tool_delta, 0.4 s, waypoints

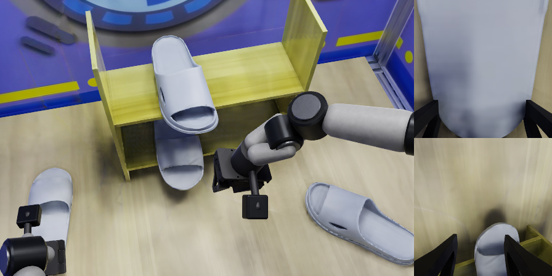R 38 773 391, -35 93 -6, -92 -36 -15, 42. L -352 928 292, -4 95 30, 99 0 15, 70. Camera 941, 0 84 55, 100 0 0

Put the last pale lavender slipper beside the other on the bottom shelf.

R500500500500500500501 L504500484500500500459
